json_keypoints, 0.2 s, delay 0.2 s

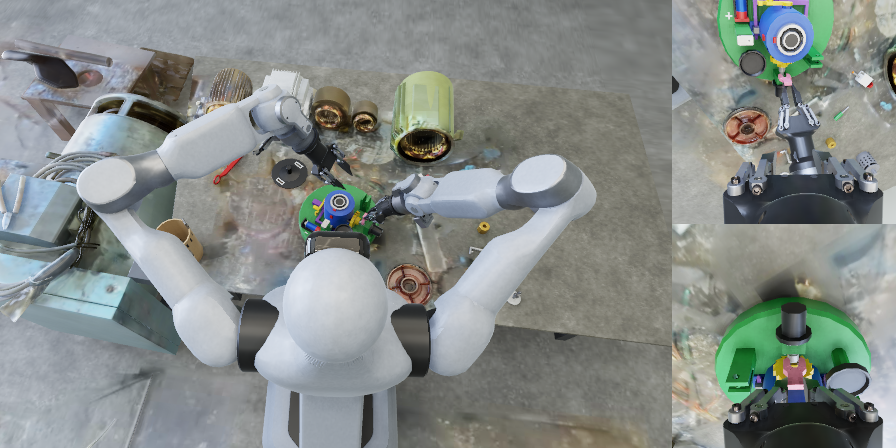R 462 -96 142, 24 43 -87, -87 49 0, 17. L 433 -22 387, -3 -56 -83, 89 -40 24, 42. Camera -170 2 1291, 46 0 -89, 2 -100 1
{"right": {"points": [433.0, -147.6, 246.4, 478.4, -104.7, 142.2, 445.8, -86.5, 142.2]}, "left": {"points": [437.0, 44.7, 486.4, 460.7, -34.5, 394.1, 406.0, -9.9, 379.6]}}

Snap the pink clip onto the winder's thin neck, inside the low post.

{"right": {"points": [432.6, -148.8, 240.4, 470.5, -101.8, 136.3, 453.1, -92.0, 136.2]}, "left": {"points": [437.4, 44.6, 486.6, 461.2, -34.7, 394.3, 406.1, -9.9, 379.7]}}
